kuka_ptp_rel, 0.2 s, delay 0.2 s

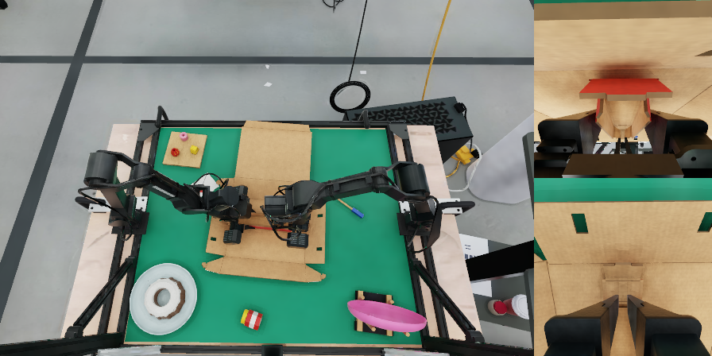R joints 2 120 86 -57 -1 7, -13 -80 35, -1 -1 -100, -100 9 1, 8. L joints 3 103 35 23 5 6, 2 68 15, -6 -70 -71, 100 -9 1, 45. Camera -284 9 1012, 40 1 -91, 1 -100 -1

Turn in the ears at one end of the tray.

R: PTP_REL {A1 0.11, A2 -0.39, A3 -0.75, A4 0.35, A5 0.00, A6 -0.10}
R: GRIP(48.0)
L: GRIP(40.0)
